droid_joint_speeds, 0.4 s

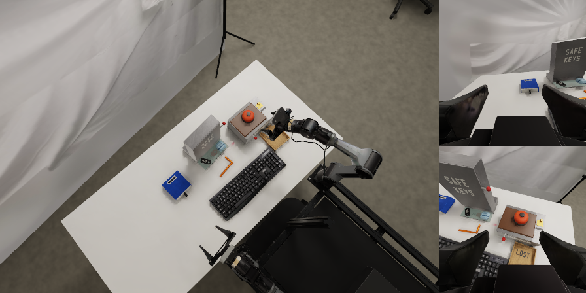R joints 2 78 -65 1 38 -4, 372 -219 273, 68 15 -71, 25 -97 4, 91. L joints 7 0 -1 3 10 5, 187 326 225, 99 14 -9, 13 -98 -15, 100. Camera 189 252 1434, 21 -19 -96, -68 -73 -1

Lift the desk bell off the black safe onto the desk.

[-0.04, 0.50, -0.42, 0.00, 0.18, 0.05, 0.09, 0.00, 0.00, 0.00, 0.00, 0.00, 0.00, 0.00]
